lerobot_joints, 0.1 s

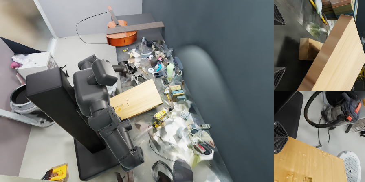R joints -27 -52 96 -133 -11 34 20, 33 36 -8, -28 65 -71, 95 28 -12, 0. L joints -22 35 -19 -47 21 -26 -77, 452 251 42, 25 -90 -35, -96 -27 0, 77. Camera 68 -577 1203, 20 55 -81, 94 -34 0
{"right_j1.pos": -27.1, "right_j2.pos": -52.2, "right_j3.pos": 95.6, "right_j4.pos": -132.9, "right_j5.pos": -11.1, "right_j6.pos": 34.4, "right_j7.pos": 19.7, "right_grip.pos": 0, "left_j1.pos": -21.6, "left_j2.pos": 35.2, "left_j3.pos": -19.5, "left_j4.pos": -46.8, "left_j5.pos": 20.6, "left_j6.pos": -25.6, "left_j7.pos": -77.4, "left_grip.pos": 71}

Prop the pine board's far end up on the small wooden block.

{"right_j1.pos": -27.1, "right_j2.pos": -52.4, "right_j3.pos": 95.6, "right_j4.pos": -132.3, "right_j5.pos": -10.9, "right_j6.pos": 34.9, "right_j7.pos": 19.4, "right_grip.pos": 0, "left_j1.pos": -17.0, "left_j2.pos": 38.8, "left_j3.pos": -16.5, "left_j4.pos": -50.0, "left_j5.pos": 23.4, "left_j6.pos": -24.9, "left_j7.pos": -76.4, "left_grip.pos": 72}
